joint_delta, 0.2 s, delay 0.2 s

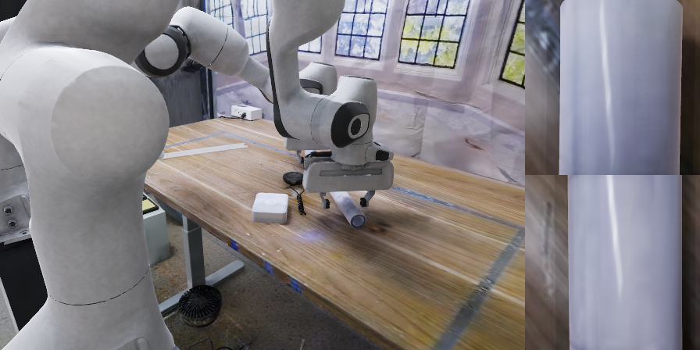R joints 2 34 1 -123 -1 156 -3, 559 -221 27, -1 0 -100, 79 -62 -1, 78. L joints -16 73 -3 -47 4 119 -26, 749 15 22, -2 1 -100, 79 -61 -2, 78. Camera -106 -632 418, 64 66 -39, 72 -69 0

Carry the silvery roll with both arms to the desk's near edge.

R504518495516498505506495 L500515500523502503510492
